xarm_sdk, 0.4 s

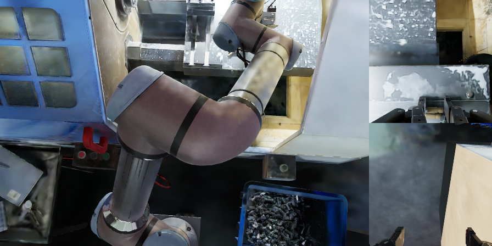R 376 -438 735, 48 0 -88, -2 100 -1, 87. L 667 187 335, 0 -6 -100, -100 2 0, 31. Camera 146 307 1351, 22 6 -97, 7 -100 -5
right.set_servo_cartesian([376.2, -438.5, 735.1, -179.5, 28.7, -178.6])
right.set_gripper_position(846)
left.set_servo_cartesian([667.2, 187.3, 334.5, 179.9, -3.2, -91.3])
left.set_gripper_position(297)

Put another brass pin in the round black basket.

left.set_servo_cartesian([667.6, 187.2, 333.4, 180.0, -3.1, -91.3])
left.set_gripper_position(5)
